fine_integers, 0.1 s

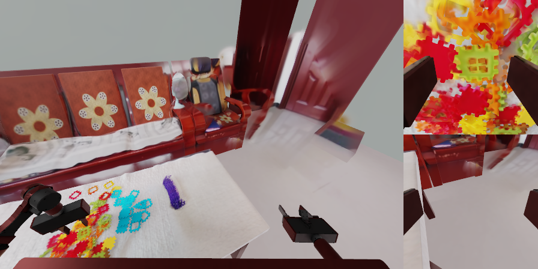R 416 -425 127, 92 -1 -39, -1 -100 0, 92. L 359 588 64, 0 1 -100, 50 -86 -1, 62. Base. Camera 88 0 793, 81 0 -58, 0 -100 0
41555,-42484,12715,26123,-142,17375,9168,35916,58793,6387,-30239,-8157,-42,6244,0,0,0

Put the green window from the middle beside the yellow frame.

41566,-42495,12718,26118,-147,17384,9166,36497,59038,4910,-30005,-9133,-15,5926,0,0,0
